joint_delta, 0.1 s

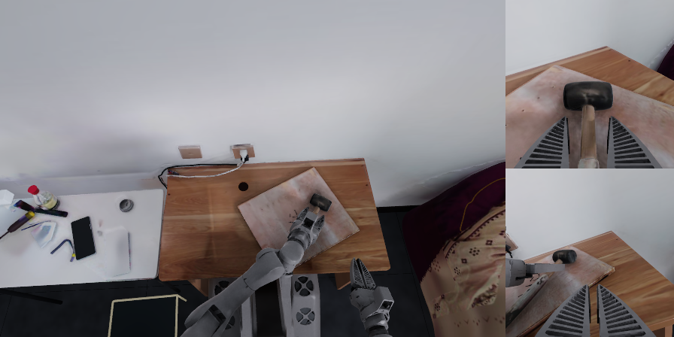R joints -165 -18 17 -144 42 5 -5, 316 -330 89, 93 -3 -37, -14 -95 -29, 11. L joints 66 4 50 -107 -42 57 38, 525 -216 43, 66 -45 -60, -57 -82 0, 59. Camera 80 50 1302, 47 -2 -88, -6 -100 -1

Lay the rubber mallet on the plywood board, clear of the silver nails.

R500500500500500500500501 L495497503513504491494501
